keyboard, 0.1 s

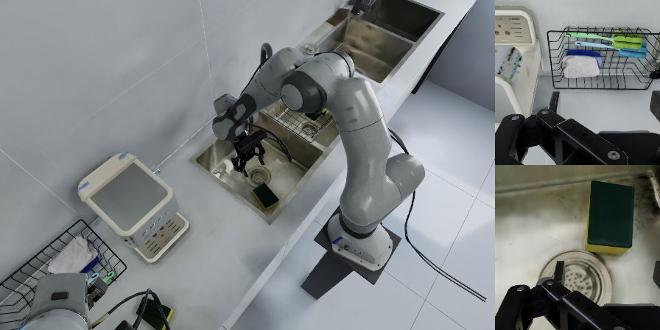R 32 1137 664, 38 80 -47, -77 -1 -64, 87. L -344 672 75, -38 88 29, -63 -1 -78, 88. Camera 1236, 0 85 52, 100 0 0

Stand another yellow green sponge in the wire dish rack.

R> d1 f6 s5 k1 e1 l1
